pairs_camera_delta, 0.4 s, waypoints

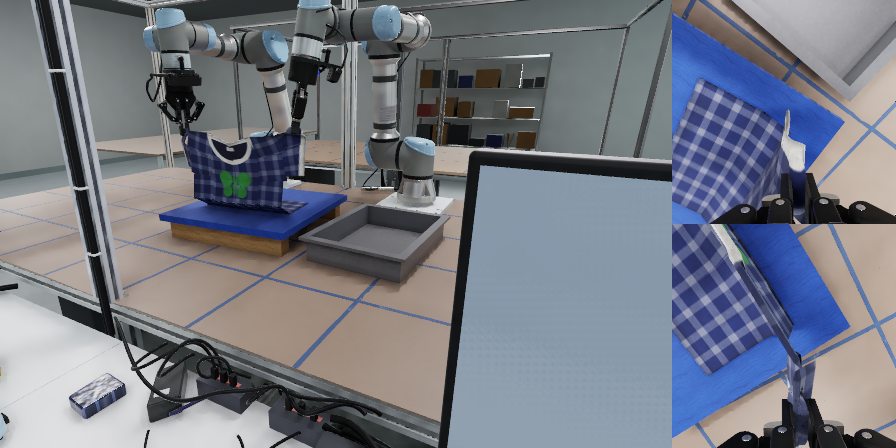R -455 -279 1158, -2 93 36, -83 19 -53, 12. L -108 -253 1018, -19 94 29, 18 32 -93, 12. Camera 411, 0 -95 -31

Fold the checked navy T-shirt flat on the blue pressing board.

R: position x=+6 y=+14 z=-2 rotation rx=+3.3 ry=+23.8 rz=+5.3 grip=-12 | L: position x=-11 y=+13 z=+7 rotation rx=+4.3 ry=-22.9 rz=-8.1 grip=-12
